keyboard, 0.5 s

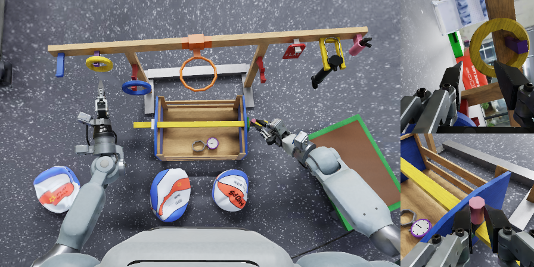R 204 1010 291, -62 51 60, 70 1 72, 15. L -351 873 385, -12 -5 99, 26 -97 -1, 34. Camera 1213, -1 97 24, 100 1 0

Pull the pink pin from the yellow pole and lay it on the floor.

R> r20 x12
